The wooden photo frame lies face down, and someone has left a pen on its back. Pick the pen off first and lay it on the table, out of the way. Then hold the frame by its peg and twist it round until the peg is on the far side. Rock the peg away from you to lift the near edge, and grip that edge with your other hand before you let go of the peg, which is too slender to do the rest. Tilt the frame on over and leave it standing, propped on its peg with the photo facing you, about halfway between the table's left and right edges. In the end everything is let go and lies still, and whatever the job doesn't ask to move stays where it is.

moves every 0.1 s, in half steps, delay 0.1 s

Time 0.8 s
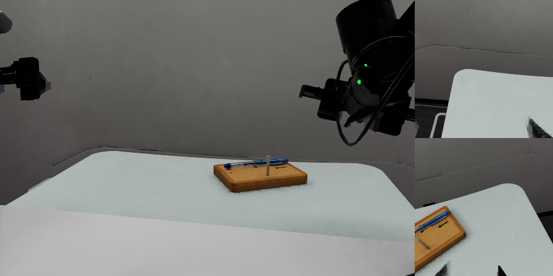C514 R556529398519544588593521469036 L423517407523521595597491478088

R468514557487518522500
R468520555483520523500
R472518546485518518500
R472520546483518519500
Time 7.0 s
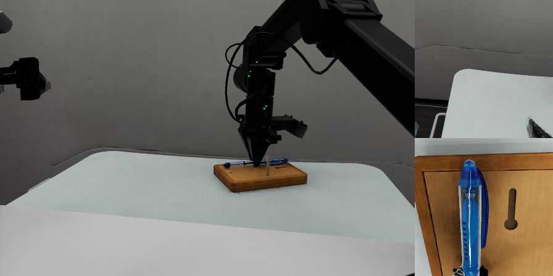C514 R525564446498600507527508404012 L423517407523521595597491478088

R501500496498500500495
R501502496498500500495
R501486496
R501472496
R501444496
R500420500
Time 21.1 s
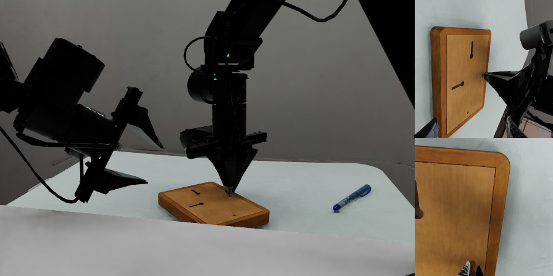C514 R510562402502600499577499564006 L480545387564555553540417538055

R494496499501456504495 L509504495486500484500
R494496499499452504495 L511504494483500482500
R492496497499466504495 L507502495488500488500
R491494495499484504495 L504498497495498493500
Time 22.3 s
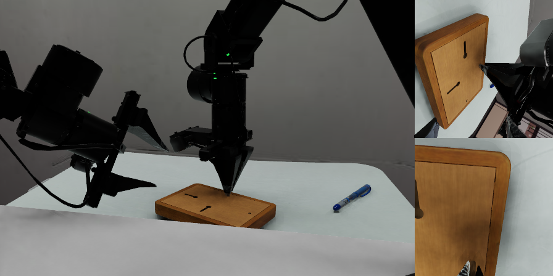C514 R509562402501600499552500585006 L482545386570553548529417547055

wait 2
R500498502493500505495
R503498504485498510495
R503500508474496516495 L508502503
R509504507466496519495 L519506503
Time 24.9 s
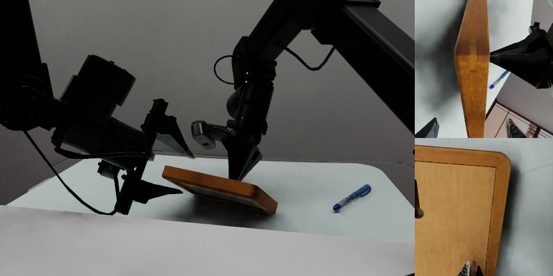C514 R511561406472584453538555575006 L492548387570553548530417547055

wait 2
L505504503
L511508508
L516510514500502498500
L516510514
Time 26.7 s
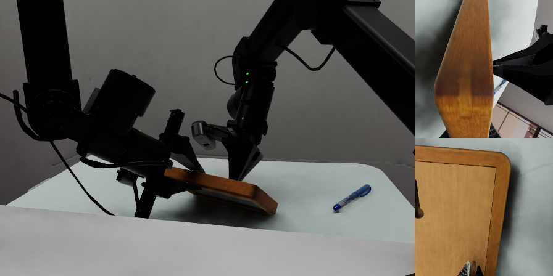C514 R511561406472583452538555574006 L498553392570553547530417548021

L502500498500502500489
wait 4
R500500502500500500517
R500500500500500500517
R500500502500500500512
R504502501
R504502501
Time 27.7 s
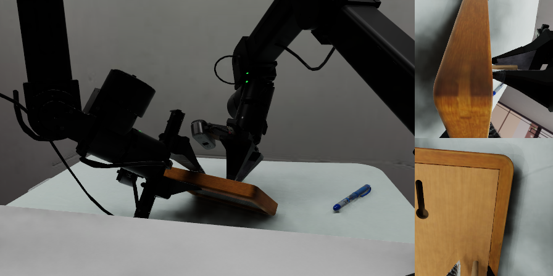C514 R510560406471583452537556574021 L498553392570553547530417548021

R504504501
R502502502
R526490500503498495515
R550478497505500495515
R566466494509500495508 L501494504496498503490
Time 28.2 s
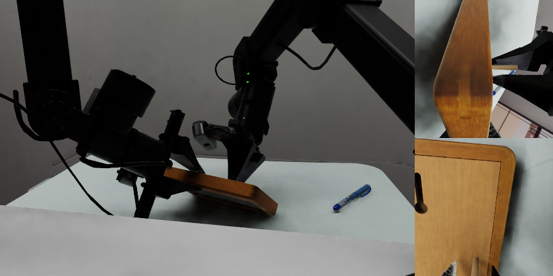C514 R513560405472583452538556574031 L498553392571553547530417548021

R570462498513500494500 L503490506491498505490
R556472498511498494500 L503490506489496506490
R556474494513498494500 L504486512481494511490
R561472491513498494500 L502480516472492514490
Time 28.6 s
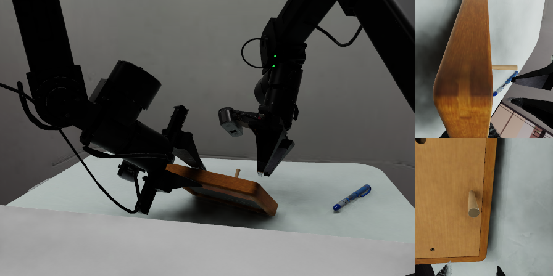C514 R525554403475587457540550577035 L498552392568558544533422552021

R546476497511498494500 L500486512477492511490
R548478497513498494500 L497492510474490514490
R555476490513498492500 L498488514466488519490
R559470491513498492500 L499480522462486520490
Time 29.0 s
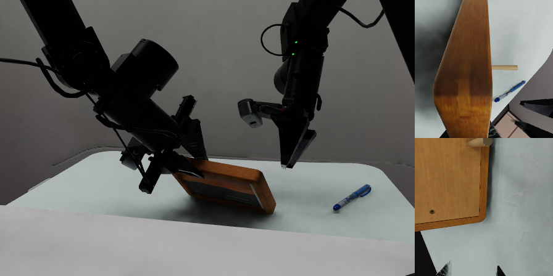C514 R535549401478590462541543580035 L499549395560571537537434566021

R560472495513500492500 L495486519460486520490
R554478494511498494500 L491492520460484518490
R548478495511498494500 L491494520460484518490
R542480496511498494500 L489496520458484518490
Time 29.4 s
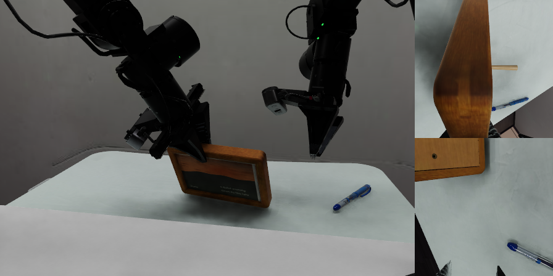C514 R546544399482593469543536583035 L500544400549584525536455582021

R538482496509498495500 L491496520458484518490
R534486497507498495500 L489500520458484516490
R532488497507500495500 L487502520456486515490
R526488498505500495500 L485504520456486515490
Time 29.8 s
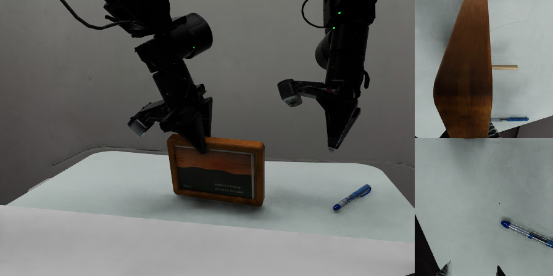C514 R553541398484595473543531585035 L499543406539592508531479593021

R522490499506498497500 L485504518455486513490
R516492498 L484504516453488513490
R514494498504500497500 L488502514455490511490
R508496499 L488500502467494509490
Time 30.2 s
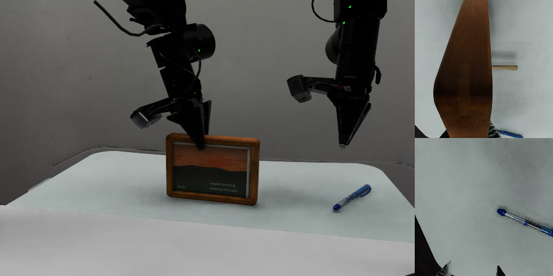C514 R556539397485596475543529585035 L498544413533594488523505597021

R506496501 L488500498471496508490
R504498501 L492502497473498508490
R504498501 L492502499473498506490
R504498501 L490502497475496508490
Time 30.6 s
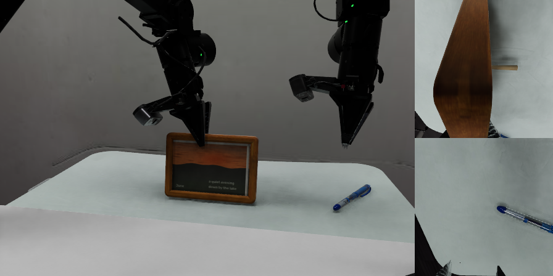C514 R557539397486596476544528585035 L498544417530592475520519596021

R504498501 L489502492481498507490
L491502491481498507490
L492504497477500507490
L491504495477500505490
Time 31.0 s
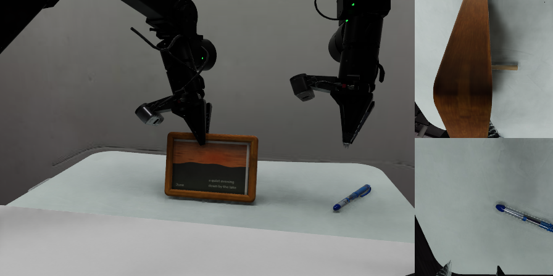C514 R557538397486596476544528585035 L499544419529590468519527594021

L490502489484500504490
L490502485489500506490
L490502485491498505490
L490502485491498505490
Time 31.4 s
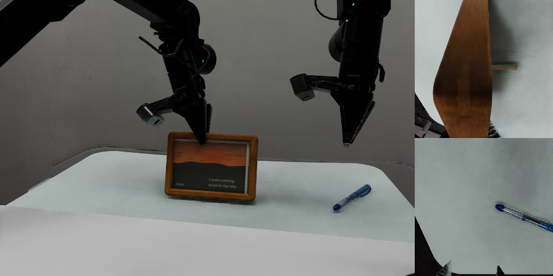C514 R557538397486596476544527586035 L499544420529589464519532593021

L490502485493498505490
L492502487492500503490
L495500493
L497500496
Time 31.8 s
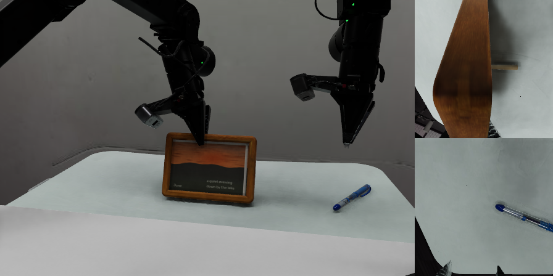C514 R557538397486596476544527586035 L498545419528588461518535592021

hold
hold
hold
L500500500500500500528
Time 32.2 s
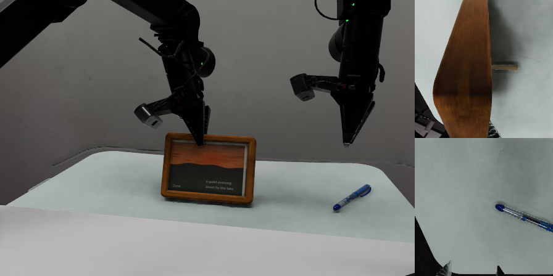C514 R557538397486596476544527586035 L498545418528588460518536592021

L500500500500500500528
L500500502502500500520
hold
hold
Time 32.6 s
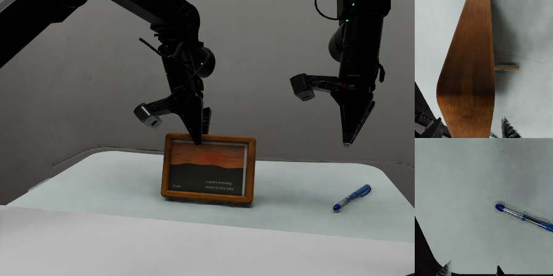C514 R557538397486596476544527586035 L497545418527587460518536591048

hold
hold
L493482507
L488466514
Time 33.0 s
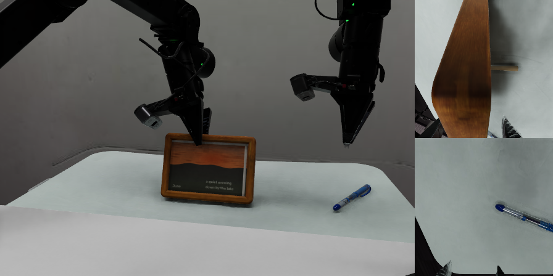C514 R557538397486596476544527586035 L497545418527588460518536592048

L468436517510500499500
L452416515518500497500
L453420511522500497500
L462438506520502497500
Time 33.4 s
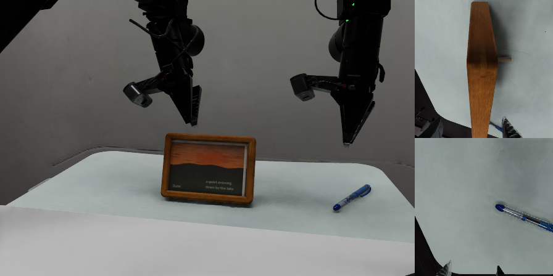C514 R557538397486596476544527586035 L492533421529590467518529594048

L480474501510502499500
L494492501
hold
hold
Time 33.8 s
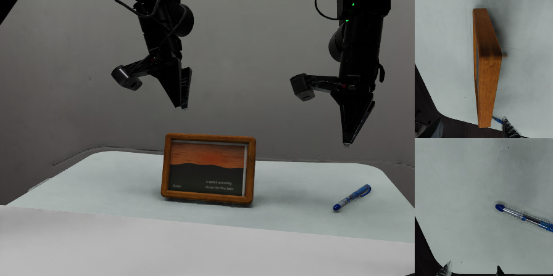C514 R557538397486596476544527586035 L488527421530591472518524595048

hold
hold
hold
hold
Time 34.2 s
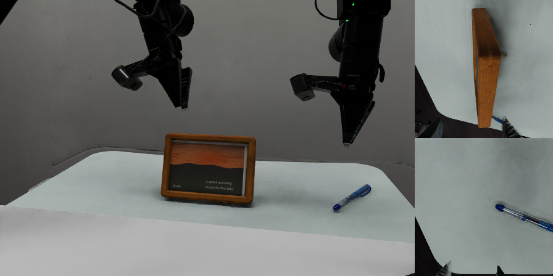C514 R557538397486596476544527586035 L488527421530591472519523595048

hold
hold
hold
hold
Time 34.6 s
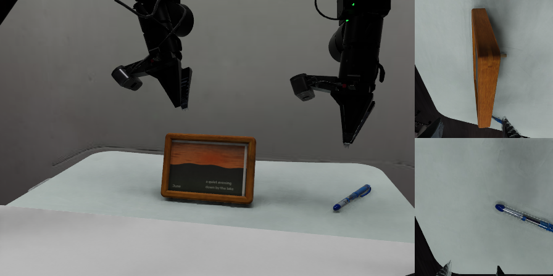C514 R557538397486596476544527586035 L488527421530591472519523595048

hold
hold
hold
hold
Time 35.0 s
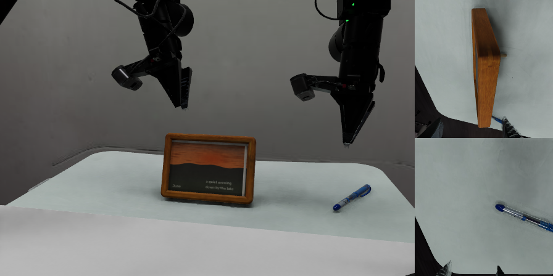C514 R557538397486596476544527586035 L488527421530591472519523596048

done
